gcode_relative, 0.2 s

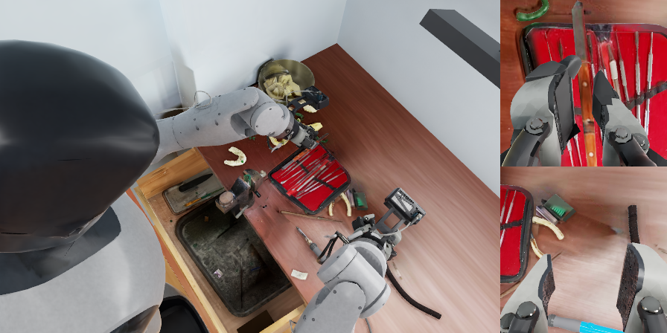R 550 -183 176, 72 31 -62, 22 -95 -22, 46. L 605 111 83, 60 -18 -77, 1 -97 24, 7. Camera 139 -319 994, 27 43 -86, 85 -53 0

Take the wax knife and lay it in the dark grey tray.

T1 G91 G1 X-2.3 Y19.0 Z-3.8 A3.9 B1.8 C1.5 S30.3
T2 G91 G1 X-0.6 Y-11.5 Z8.2 A-3.5 B-2.1 C-0.9 S0.6
